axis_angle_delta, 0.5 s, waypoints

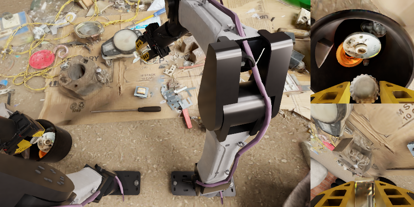R 405 48 155, 5 71 -70, -70 -47 -53, 20. L 120 352 127, -1 -1 -100, 77 -64 0, 31. Camera 38 -9 573, 39 2 -92, 1 -100 -2

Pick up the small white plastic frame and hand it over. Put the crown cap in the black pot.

right position: -1.6 2.6 2.9; rotation: 0.90 0.08 -0.42 7.1; gripper: 1.4
left position: -0.1 0.8 -3.6; rotation: 0.63 -0.76 -0.16 1.6; gripper: 2.5
